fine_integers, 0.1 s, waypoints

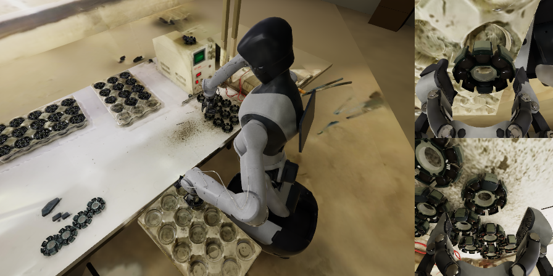R 444 -191 67, -1 3 -100, 91 42 0, 102. L 165 450 68, 1 -2 -100, -21 -98 2, 87. Camera -111 800 1182, 31 -53 -79, -87 -50 0
44352,-19069,6675,-16767,-26322,-283,10198,16479,45029,6768,31086,-3236,151,8733

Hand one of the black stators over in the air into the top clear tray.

44553,-19415,6475,-16861,-26505,31,10269,16279,45375,6368,31260,-3317,-2,4652
